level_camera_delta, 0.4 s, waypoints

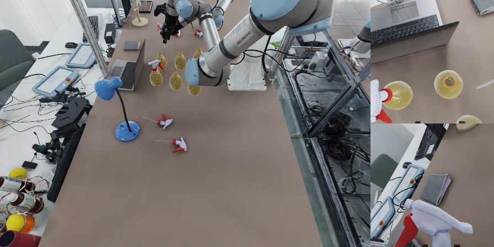R -164 823 1360, -77 61 18, 62 66 42, 35. L -127 752 1175, -28 96 0, 33 10 94, 49. Camera 1009, -1 82 58, 100 1 0

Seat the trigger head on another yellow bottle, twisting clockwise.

R508470458528461515481 L490465516501529478499
